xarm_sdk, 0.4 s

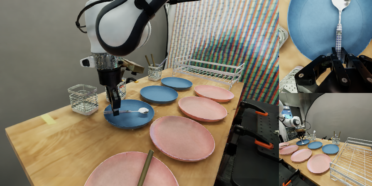R 574 357 44, -6 -6 -100, -89 46 2, 14. Camera 230 630 319, 59 -69 -42, -75 -66 3
arm.set_servo_cartesian([573.9, 357.4, 43.9, 178.8, -4.7, -117.2])
arm.set_gripper_position(140)

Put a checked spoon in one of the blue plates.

arm.set_servo_cartesian([589.9, 362.7, 35.7, 179.0, -3.5, -117.0])
arm.set_gripper_position(306)
